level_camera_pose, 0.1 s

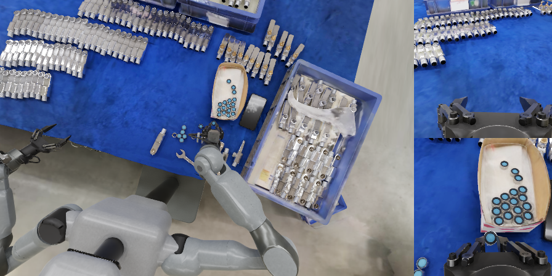R 32 945 102, 7 85 52, 99 -1 -11, 21. L -664 933 70, 51 58 64, 80 -3 -60, 89. Camera 1053, 0 100 4, 100 0 0
R508736276507585552599499489021 L334733268551558564580497440089

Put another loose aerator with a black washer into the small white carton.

R515731287510583554598500481000
